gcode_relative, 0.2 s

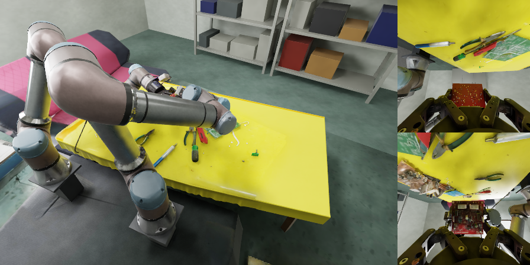R 446 -141 239, 31 90 -31, -94 33 0, 82. L 442 -153 204, -31 -90 -29, 95 -33 -1, 83. Camera -277 -577 823, 67 28 -69, 38 -92 0

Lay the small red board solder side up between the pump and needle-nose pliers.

T1 G91 G1 X0.0 Y0.0 Z0.0 A0.0 B0.0 C0.0 S42.2
T2 G91 G1 X0.0 Y0.0 Z0.0 A0.0 B0.0 C0.0 S43.0
